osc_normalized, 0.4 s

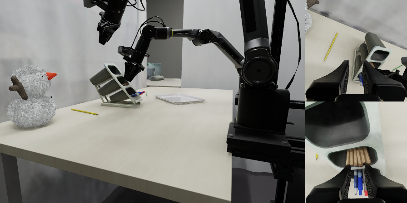R 505 4 132, 33 27 -90, -2 -96 -30, 23. L 490 187 281, 62 -29 -73, 13 -88 46, 24. Camera 43 771 181, 40 -90 -18, -91 -40 0

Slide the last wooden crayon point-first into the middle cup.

[-0.280, -0.100, 0.339, 0.004, 0.008, -0.003, 0.53, 0.000, 0.000, 0.000, 0.000, 0.000, 0.000, 0.53]
